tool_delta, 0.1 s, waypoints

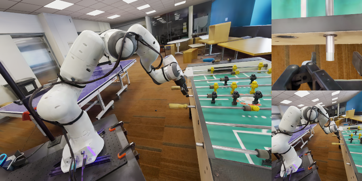R 326 461 768, 42 91 2, -33 18 -93, 61. Camera 562, -8 42 90, 98 19 0

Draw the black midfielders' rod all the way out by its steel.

R500496530502502502501
